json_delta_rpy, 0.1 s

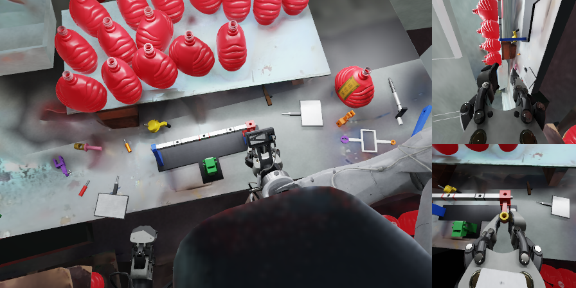R 434 -151 129, 87 1 -50, 1 -100 -1, 17. L 272 186 151, 95 -26 -17, -17 2 -98, 23. Camera 163 35 1042, 31 -8 -95, -26 -97 0

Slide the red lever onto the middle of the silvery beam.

{"right": {"position": {"x": 0.6, "y": 2.6, "z": 0.8}, "rotation": {"roll": 0.0, "pitch": -0.1, "yaw": 0.1}, "grip": 0.00}, "left": {"grip": 0.20}}
